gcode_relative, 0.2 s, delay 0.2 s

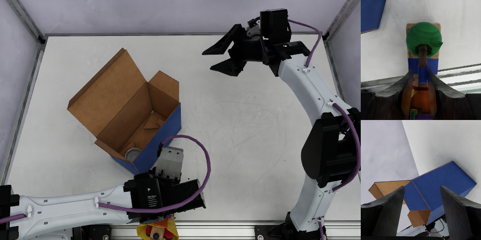R 474 -86 219, 44 74 -51, -27 -44 -86, 56. L 107 49 104, 47 -7 -88, -19 -98 -3, 21. Camera -25 -3 869, 42 1 -91, 0 -100 -1

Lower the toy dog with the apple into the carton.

T1 G91 G1 X0.0 Y0.8 Z2.2 A0.1 B-0.3 C0.2 S55.6
T2 G91 G1 X0.8 Y0.2 Z13.9 A0.1 B-0.1 C0.0 S0.0
